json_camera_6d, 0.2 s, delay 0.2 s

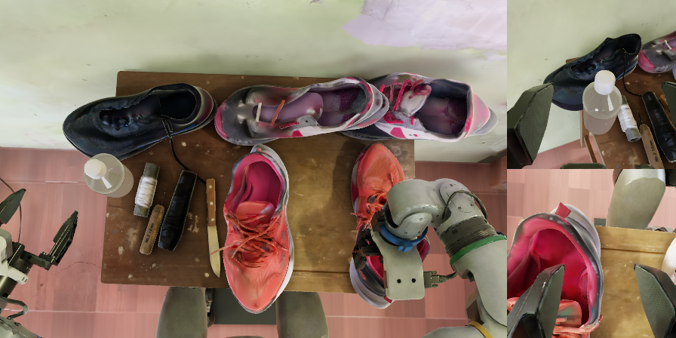R 192 149 736, -6 61 79, -100 3 -9, 53. L -294 54 662, 37 -81 45, 92 36 -12, 82. Camera 880, 2 -18 -98
{"right": {"position": [0.192, 0.149, 0.736], "rotation": [0.077, 0.792, -0.606, -0.995, 0.027, -0.092], "gripper": 0.053}, "left": {"position": [-0.294, 0.054, 0.662], "rotation": [0.064, -0.459, -0.886, 0.925, 0.361, -0.120], "gripper": 0.082}}

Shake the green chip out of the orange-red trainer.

{"right": {"position": [0.193, 0.151, 0.743], "rotation": [0.201, 0.742, -0.640, -0.977, 0.202, -0.072], "gripper": 0.052}, "left": {"position": [-0.294, 0.054, 0.662], "rotation": [0.065, -0.459, -0.886, 0.925, 0.361, -0.119], "gripper": 0.082}}
